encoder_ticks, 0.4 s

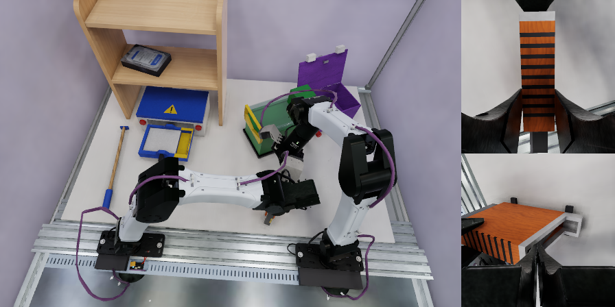R joints 18 107 80 -74 -31 -53, 244 -160 103, -31 45 -84, 84 -28 -46, 0. L joints -80 118 95 -45 -35 -54, 154 -137 107, 62 -21 -76, -32 -95 0, 33. Camera -180 0 888, 52 2 -85, 6 -100 2
2247,3267,2955,1205,1692,1450,0,1138,3388,3132,1538,1654,1437,33

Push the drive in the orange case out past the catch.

2227,3285,3004,1183,1709,1428,0,1143,3391,3129,1540,1662,1433,58
